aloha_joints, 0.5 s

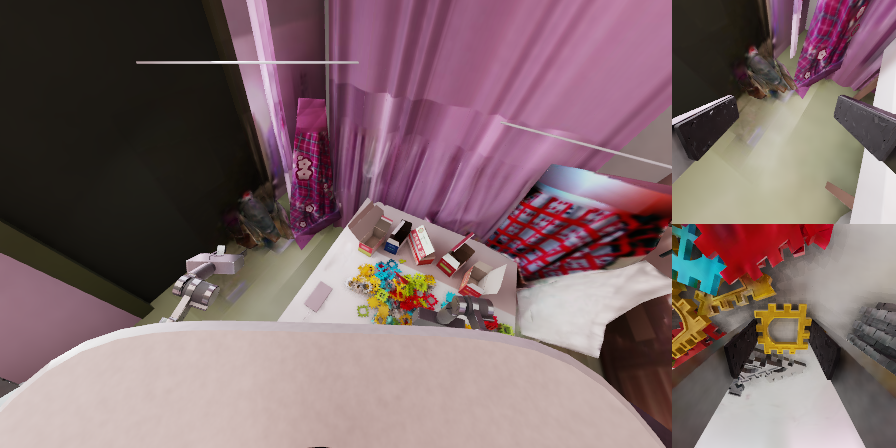R joints 102 -81 -88 -64 8 77 9, 316 -393 12, -1 0 -100, -27 -96 0, 50. L joints -80 -89 104 -102 16 45 -19, 554 424 211, 75 0 -66, 0 -100 0, 94. Torso joints 228. Base. Camera 59 -3 1037, 63 0 -78, 2 -100 2
[-1.393, -1.551, 1.807, -1.780, 0.274, 0.778, -0.338, 1.00, 1.782, -1.417, -1.530, -1.117, 0.145, 1.345, 0.164, 0.53, 0.228, 0.000, 0.000, 0.000]

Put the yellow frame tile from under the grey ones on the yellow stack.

[-1.393, -1.551, 1.807, -1.780, 0.274, 0.778, -0.338, 1.00, 1.778, -1.415, -1.530, -1.156, 0.146, 1.377, 0.164, 0.48, 0.228, 0.000, 0.000, 0.001]
